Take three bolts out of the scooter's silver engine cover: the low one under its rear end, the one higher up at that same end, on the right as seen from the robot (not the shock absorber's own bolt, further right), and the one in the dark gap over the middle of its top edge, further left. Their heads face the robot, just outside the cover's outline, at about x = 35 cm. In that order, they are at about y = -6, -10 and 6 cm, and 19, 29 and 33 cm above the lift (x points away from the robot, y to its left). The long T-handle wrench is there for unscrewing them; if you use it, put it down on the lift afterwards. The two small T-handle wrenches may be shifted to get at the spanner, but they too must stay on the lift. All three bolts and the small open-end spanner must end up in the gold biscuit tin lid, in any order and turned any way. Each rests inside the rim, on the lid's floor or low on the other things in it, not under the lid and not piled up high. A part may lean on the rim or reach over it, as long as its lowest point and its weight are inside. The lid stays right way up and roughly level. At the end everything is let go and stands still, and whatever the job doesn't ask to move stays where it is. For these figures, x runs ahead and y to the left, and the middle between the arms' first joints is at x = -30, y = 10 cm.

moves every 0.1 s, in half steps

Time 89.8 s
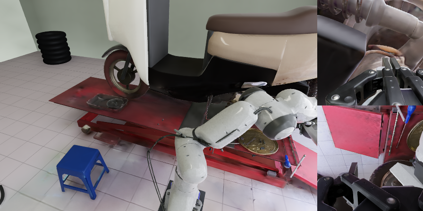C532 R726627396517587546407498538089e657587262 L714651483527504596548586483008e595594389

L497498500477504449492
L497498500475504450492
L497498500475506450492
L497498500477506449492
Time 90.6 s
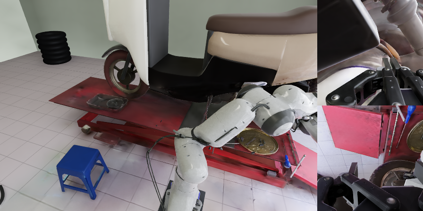C532 R726627396517587546407498538089e657587262 L713650483530509595583546469008e592591390

L496498496481506450492
L494498495481506450492
L494498495481508450492
L494498495481508450492
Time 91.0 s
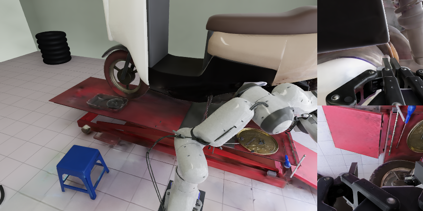C532 R726627396517587546407498538089e657587262 L713650483532510594592519466008e591590391

L494498495481508450492
L496500496480508451492
L496500496481508453492
L497500497487508467492
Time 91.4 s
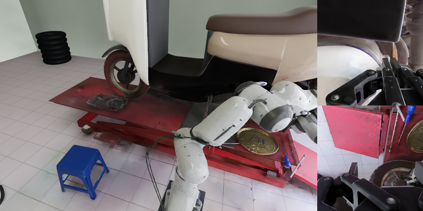C532 R726627396517587546407498538089e657587262 L713650483535511593593493465008e590589392

L497500497494506480492
L499500499497506492492
L499500499498506496492
L499500499500506497492
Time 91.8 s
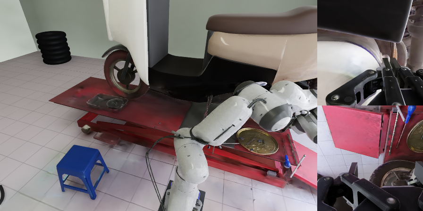C532 R726627396517587546407498538089e657587262 L712650482536511593593488465008e590588392

L499500499500506497492
L494500489500506497492
L491500481500506497492
L483500462500506497492
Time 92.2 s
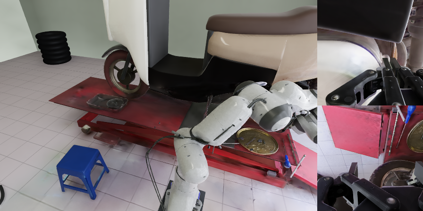C532 R726627396517587546407498538089e657587262 L712650482536511593593486465008e589588391

L475500444500506500492
L464500418500506500492
L456498397503506500492
L459498408503506500492
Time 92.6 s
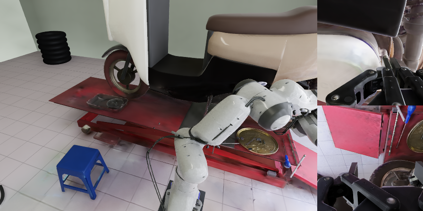C532 R726627396517587546407498538089e657587262 L710650475537512592592486464008e587585389

L455498404503504500492
L447494407
L448492433
L437508439503500503492
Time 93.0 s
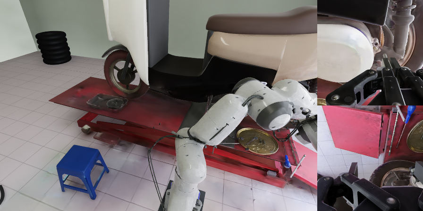C532 R726627396517587546407498538089e657587262 L708651462539513591592486462008e584581385

L427526444499500507492
L417540443498498509492
L415554457493498510492
L415564471491498513492
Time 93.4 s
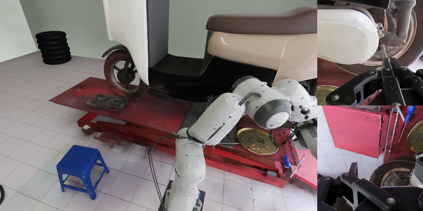C532 R726627396517587546407498538089e657587262 L702659456540517590592489462008e581578383

L416572485488498516492
L432554492491498513492
L438558500488500513492
L442566507486500515492
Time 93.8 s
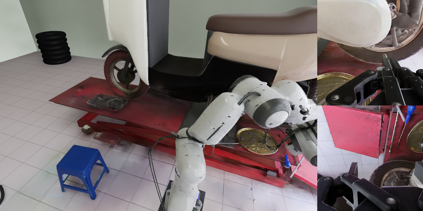C532 R726627396517587546407498538089e657587262 L695668455538524589593494463008e580578384

L440578512485500516492
L448560512488500513492
L454566515488502513492
L458576516489502515492
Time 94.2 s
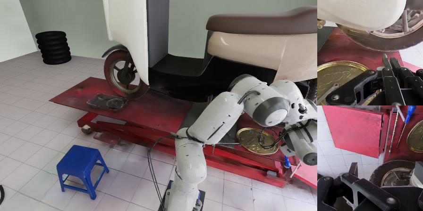C532 R726627396517587546407498538089e657587262 L690678457536532587593496463008e580578386

L458590522488502516492
L465572517492502514492
L470574521493504513492
L474578525493504513492
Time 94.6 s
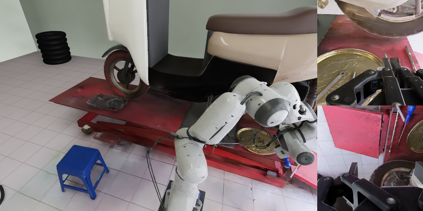C532 R726627396517587546407498538089e657587262 L686689460534539585593499463008e583580388

L476588529493506513492
L483568525496506510492
L490570529496506507492
L498570528497506506492
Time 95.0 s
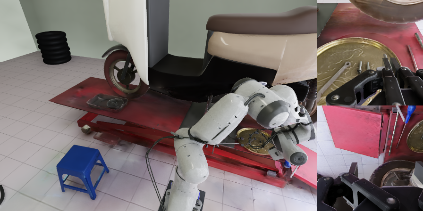C532 R726627396517587546407498538089e657587262 L683700463532545583593503462008e586584391

L500570530497506506492
L500566530499504504492
L501550523
L505542518
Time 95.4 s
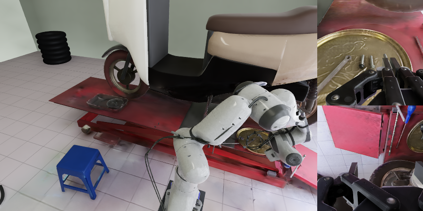C532 R726627396517587546407498538089e657587262 L682708467531547583593505462008e590589393

L506534514
L505530513500506500492
L503528514
L501526514
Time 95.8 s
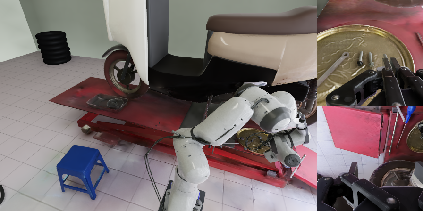C532 R726627396517587546407498538089e657587262 L683712468532548582592505462008e592592394

L501524514
L502524513
L500524511
L500518508
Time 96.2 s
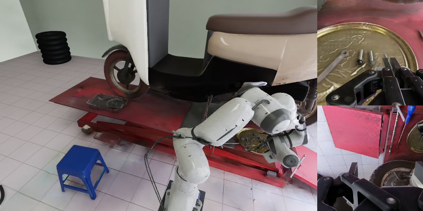C532 R726627396517587546407498538089e657587262 L683715469532548582592505462008e593594395

L500512508
L500506506
L500504506
L499504504
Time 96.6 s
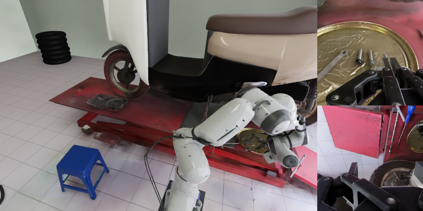C532 R726627396517587546407498538089e657587262 L683716470532548582592505461008e594595395

L496504504
L496504504
L496502502
hold
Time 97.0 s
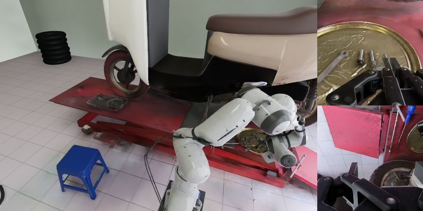C532 R726627396517587546407498538089e657587262 L683717471533547582592505460008e594595395

L500498494
L500498494
L498498496
hold
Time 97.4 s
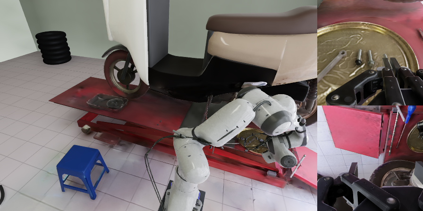C532 R726627396517587546407498538089e657587262 L684716470534547582591505460008e594595394

L496500502
L496500502
L496500502
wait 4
L499498499500500500514
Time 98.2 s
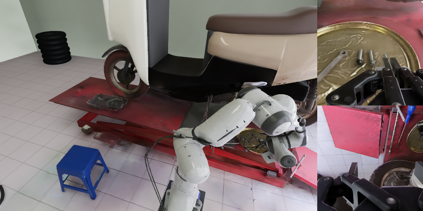C532 R726627396517587546407498538089e657587262 L683716470533547582591505460008e594595394

L499498499500500500508
L499498499500500500507
hold
hold
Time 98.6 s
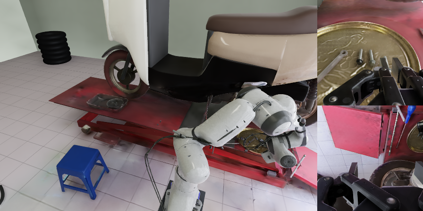C532 R726627396517587546407498538089e657587262 L683717470533547582591505460015e594595394

hold
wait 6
L491470478
L480442457
L469418436
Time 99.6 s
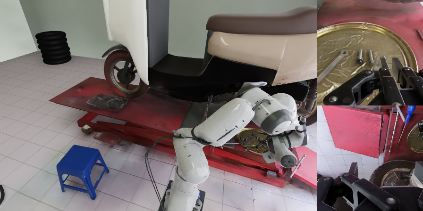C532 R726627396517587546407498538089e657587262 L683714467534547581591504459015e592592393

L460402425
L450394424
L443396426502496504500
L439398430503496506500
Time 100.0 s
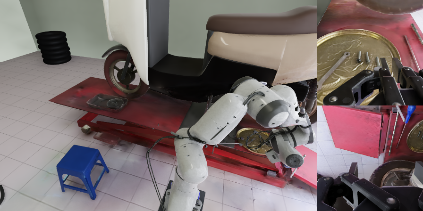C532 R726627396517587546407498538089e657587262 L679700456536547581591502458015e583581388

L438398432502496507500
L448428453502496507500
L462454473502496507500
L473478491502496507500
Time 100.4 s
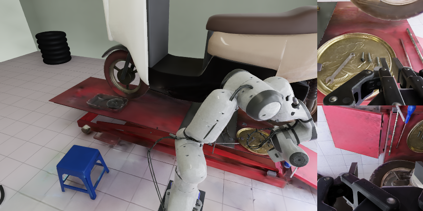C532 R726627396517587546407498538089e657587262 L674689449536547580591501458015e573572386

L483494501503496508500
L489500503505496507500
L494500503505496507500
L499498501503496506500
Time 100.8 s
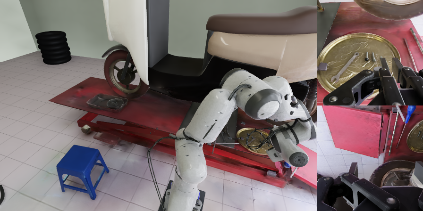C532 R726627396517587546407498538089e657587262 L671689449534547581591504460015e572572386

hold
L506498500
L507498501
L507498501
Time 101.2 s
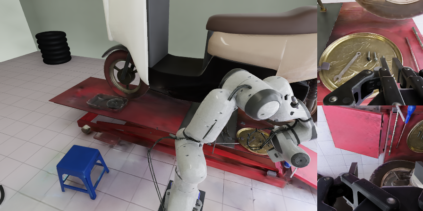C532 R726627396517587546407498538089e657587262 L671689449533547582592505460015e572572385

L507500501
L506500503
L504502501
L501504501
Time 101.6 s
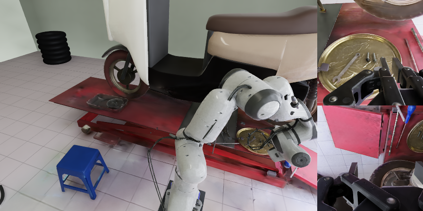C532 R726627396517587546407498538089e657587262 L672688449533547582592505460015e572572385

L501504501
L501504501
L501504501
L501504501
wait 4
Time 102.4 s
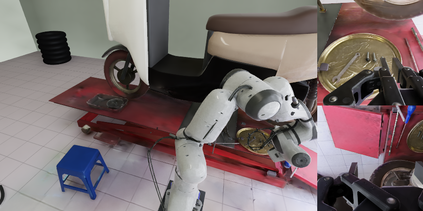C532 R726627396517587546407498538089e657587262 L672689449533547582592505460015e572572385

hold
hold
hold
hold
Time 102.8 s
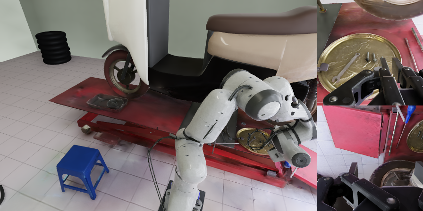C532 R726627396517587546407498538089e657587262 L672689449533547582592505460015e572572385

hold
hold
hold
hold
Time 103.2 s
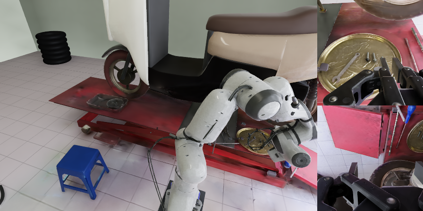C532 R726627396517587546407498538089e657587262 L672689449533547582592505460015e572572385

hold
hold
hold
hold
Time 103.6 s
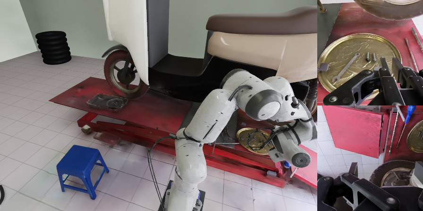C532 R726627396517587546407498538089e657587262 L672689449533547582592505460015e572572385

done
